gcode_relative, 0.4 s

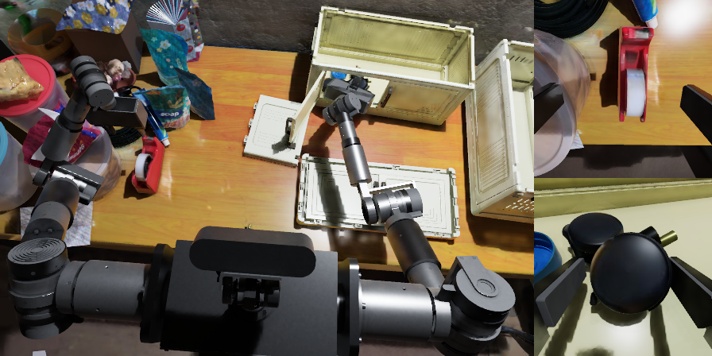R 787 -306 47, 75 -42 -51, -44 -89 8, 56. L 457 408 208, -1 -1 -100, -1 -100 1, 80. Camera -45 -16 1236, 35 1 -93, 7 -100 2

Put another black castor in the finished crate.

T1 G91 G1 X-0.7 Y2.2 Z-1.5 A0.2 B0.1 C0.4 S62.7
